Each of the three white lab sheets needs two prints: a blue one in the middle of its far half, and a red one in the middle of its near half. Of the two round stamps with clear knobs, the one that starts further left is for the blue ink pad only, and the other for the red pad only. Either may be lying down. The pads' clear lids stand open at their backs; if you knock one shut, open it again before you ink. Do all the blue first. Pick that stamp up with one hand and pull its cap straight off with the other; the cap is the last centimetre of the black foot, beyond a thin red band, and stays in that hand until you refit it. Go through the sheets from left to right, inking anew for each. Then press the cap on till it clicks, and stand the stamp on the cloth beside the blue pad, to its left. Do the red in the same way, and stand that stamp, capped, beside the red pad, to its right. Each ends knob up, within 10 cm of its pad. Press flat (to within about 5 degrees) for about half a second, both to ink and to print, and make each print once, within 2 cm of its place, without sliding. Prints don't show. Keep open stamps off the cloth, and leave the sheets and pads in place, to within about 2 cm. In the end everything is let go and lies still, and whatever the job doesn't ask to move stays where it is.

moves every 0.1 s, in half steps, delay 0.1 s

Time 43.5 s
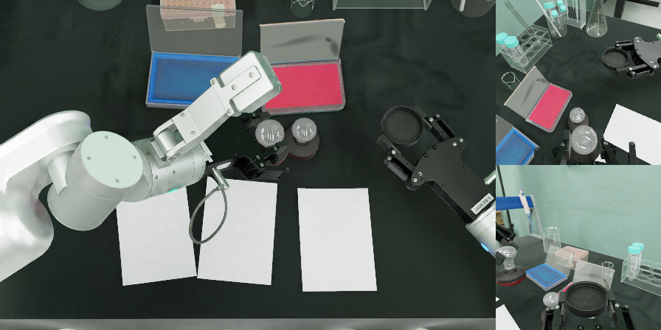C573 R544682320435501576576500565052e613655201 L506674316564564543557499418034e397649248

R425498484 L437458531502488502490
R425496484 L439460529502488502490
R423496486 L441460527502488502490
R423496486 L445464525500488502490e470460493
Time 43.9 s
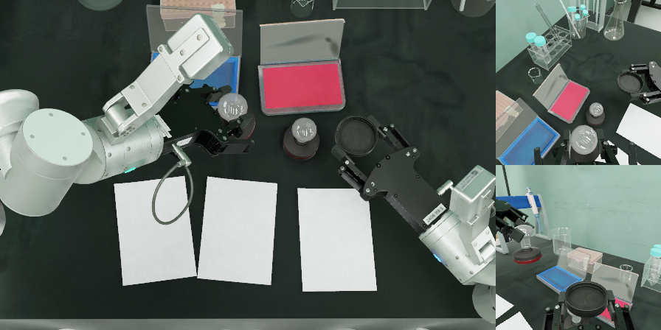C573 R531683317435501576576500565052e609659200 L496667320560564548562500422034e392644246

R425496486 L447466525500488502490e468456496
R425496486 L465480518502494502490
R425498486 L486494507
R425496486 L496500502
